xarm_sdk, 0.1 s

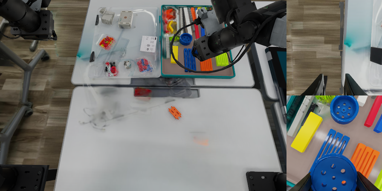R 407 -185 88, 40 20 -89, 43 -90 -1, 48. L 414 302 143, 31 1 -95, 2 -100 -1, 25. Camera 53 -5 553, 37 2 -93, 2 -100 -1
right.set_servo_cartesian([407.3, -185.1, 88.0, -179.6, -26.8, 25.5])
right.set_gripper_position(415)
left.set_servo_cartesian([413.6, 302.1, 143.0, -179.6, -17.8, 1.2])
left.set_gripper_position(214)

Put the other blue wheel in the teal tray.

right.set_servo_cartesian([420.1, -214.7, 97.2, -179.9, -28.9, 22.9])
right.set_gripper_position(24)
left.set_servo_cartesian([413.6, 302.1, 142.8, -179.5, -17.7, 1.1])
left.set_gripper_position(222)
